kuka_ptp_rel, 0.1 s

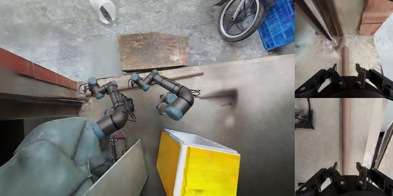R joints 127 -93 129 -119 -100 125, 236 36 280, 1 -22 -98, 100 5 0, 72. L joints 109 -103 142 -130 -68 108, 214 576 294, -11 36 -92, 99 5 -10, 71. Camera -64 126 1539, 10 -11 -99, -16 -98 9

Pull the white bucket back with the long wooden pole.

R: PTP_REL {A1 -0.29, A2 1.04, A3 0.90, A4 -1.97, A5 0.03, A6 -0.30}
R: GRIP(59.8)
L: PTP_REL {A1 0.67, A2 2.02, A3 0.46, A4 -2.78, A5 -0.01, A6 0.75}
L: GRIP(59.8)
